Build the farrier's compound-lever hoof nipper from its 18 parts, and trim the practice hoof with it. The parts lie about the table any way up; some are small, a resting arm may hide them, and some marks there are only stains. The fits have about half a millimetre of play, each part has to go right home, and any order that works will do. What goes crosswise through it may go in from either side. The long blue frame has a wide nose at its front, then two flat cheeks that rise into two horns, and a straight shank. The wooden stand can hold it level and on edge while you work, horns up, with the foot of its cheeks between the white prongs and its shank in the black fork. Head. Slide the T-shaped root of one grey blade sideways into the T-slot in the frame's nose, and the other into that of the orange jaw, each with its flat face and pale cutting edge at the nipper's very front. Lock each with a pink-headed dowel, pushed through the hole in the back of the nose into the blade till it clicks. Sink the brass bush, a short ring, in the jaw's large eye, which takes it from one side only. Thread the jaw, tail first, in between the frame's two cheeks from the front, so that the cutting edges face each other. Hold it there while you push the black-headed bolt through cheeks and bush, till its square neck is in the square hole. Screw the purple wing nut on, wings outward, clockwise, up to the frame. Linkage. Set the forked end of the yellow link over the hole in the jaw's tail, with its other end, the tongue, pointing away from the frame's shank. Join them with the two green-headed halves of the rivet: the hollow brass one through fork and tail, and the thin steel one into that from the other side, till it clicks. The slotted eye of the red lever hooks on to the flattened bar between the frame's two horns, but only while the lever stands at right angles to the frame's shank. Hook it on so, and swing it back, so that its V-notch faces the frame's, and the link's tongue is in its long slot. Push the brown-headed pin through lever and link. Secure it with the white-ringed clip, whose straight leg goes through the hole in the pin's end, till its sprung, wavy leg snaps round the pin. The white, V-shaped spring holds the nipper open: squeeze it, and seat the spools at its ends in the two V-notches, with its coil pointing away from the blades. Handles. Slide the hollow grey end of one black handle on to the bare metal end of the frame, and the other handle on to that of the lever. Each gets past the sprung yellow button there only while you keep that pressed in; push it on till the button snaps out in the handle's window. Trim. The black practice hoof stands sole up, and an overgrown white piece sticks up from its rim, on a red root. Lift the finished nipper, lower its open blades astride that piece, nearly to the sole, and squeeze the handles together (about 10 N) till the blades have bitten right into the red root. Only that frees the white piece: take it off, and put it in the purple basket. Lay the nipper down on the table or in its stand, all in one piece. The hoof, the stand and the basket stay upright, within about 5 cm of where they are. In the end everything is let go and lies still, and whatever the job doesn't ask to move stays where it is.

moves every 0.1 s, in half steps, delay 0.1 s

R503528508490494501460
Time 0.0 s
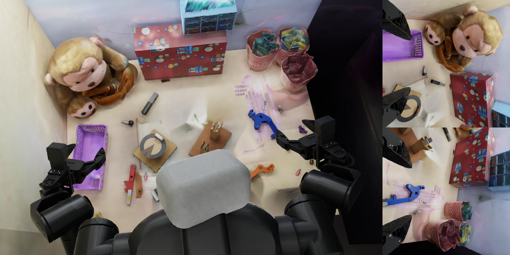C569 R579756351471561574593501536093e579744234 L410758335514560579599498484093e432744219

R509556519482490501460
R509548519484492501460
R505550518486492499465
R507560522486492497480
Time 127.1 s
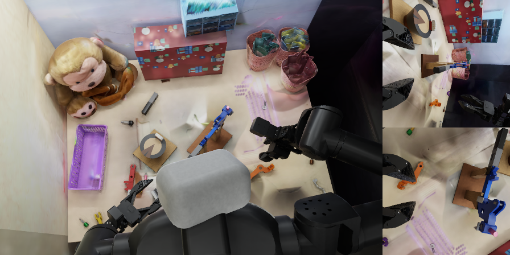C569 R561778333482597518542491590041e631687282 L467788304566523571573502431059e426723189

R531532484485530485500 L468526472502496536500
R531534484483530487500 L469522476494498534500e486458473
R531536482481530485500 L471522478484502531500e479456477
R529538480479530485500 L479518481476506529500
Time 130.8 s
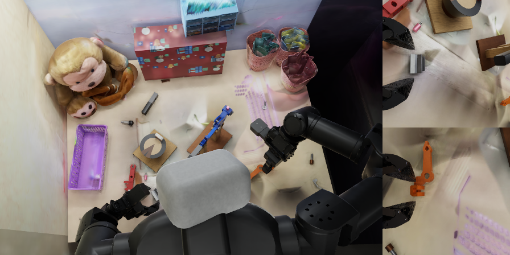C569 R575809324508599491578499563041e619700297 L460813299548581535555503417059e416726198

R500504498500498500460 L502504502500500500460
R498502500500498500460 L500502500500500500460
R500502498500500500468 L500502498500500500460
R502500498500500500476 L500502498500500500460
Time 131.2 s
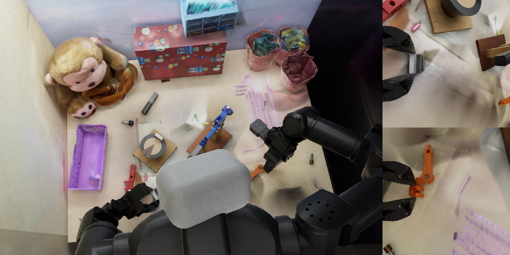C569 R575809324508599491577500564025e619700297 L461814299548581535555503416041e416727199

R502498500500500500476 L500502500500500500460
R502498500498500500476 L500502500500500500460
hold
hold
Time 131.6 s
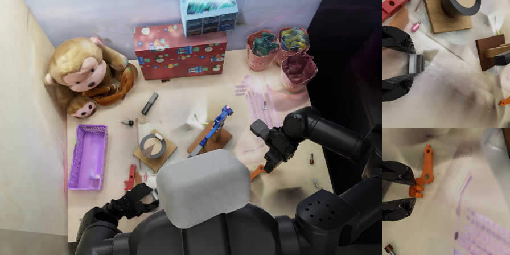C569 R575809324508599490577500564025e619700297 L461814299548581535555503416041e416727199

hold
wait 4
R500476500 L500482498
R500450500 L500462498
R491420517514496505490 L507422518510496495490
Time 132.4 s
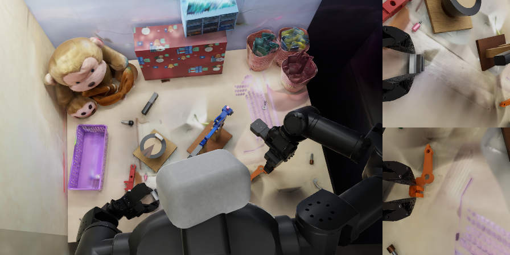C569 R575806323508599489577501564025e620698296 L461812299548581534555503417041e416726198

R478402529526492508490 L512398537523492491490
R465400538533488510490 L518406555531488490490
R455408543535486512490 L524426564535486488490
R457426543531488512490 L522444562531490490490
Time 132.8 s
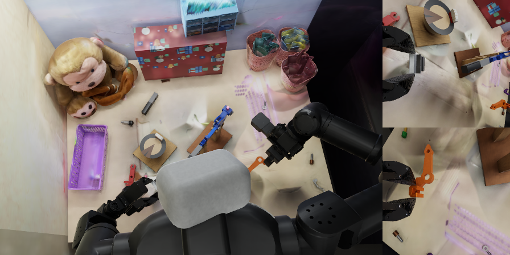C569 R569788329502600506573494568025e625691292 L464795307549571550560513421041e420724193

R461438542527490510490 L518458555527492492490
R466446534524492508490 L514464555524492494490
R464448536523492510490 L518464557524494494490
R461448540525490510490 L520462561526496494490
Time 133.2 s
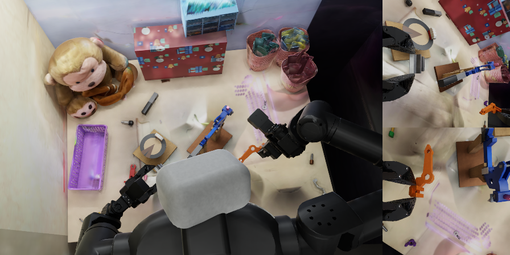C569 R561776336494597524569487571025e628686288 L467787319549557566566525429041e425726193

R463452538524490508490 L518464559524498496490
R459454537524492508490 L516466559524498498490
R457452541523492510490 L516464565528500498490
R461456538523492510490 L516466559526500496490
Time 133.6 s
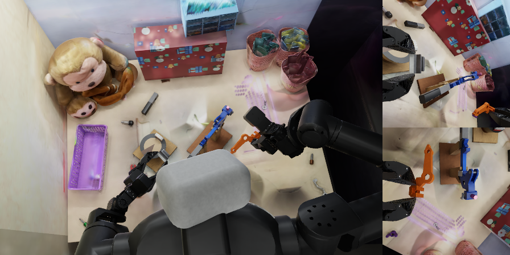C569 R553767344486591539566479572025e629684287 L470779331549543576568535436041e427731198

R461458540524492508490 L514468561526502498490
R457458539526490508490 L516468563528506500490e481528553
R458462535521490509490 L514470557524506500490e477524553
R456466533521490509490 L514472555524510502490
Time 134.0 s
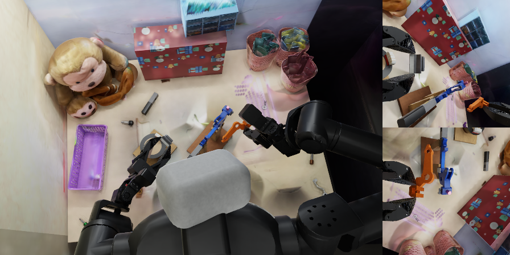C569 R545758352478582553563471572025e629684287 L473773343551527582568546442041e426737206

R453466539525490510490 L516468561528512502490
R458472531522492507490 L508474555524510502490
R458476529522492507490 L510476555522512503490
R451472539525490510490 L512472559526516504490
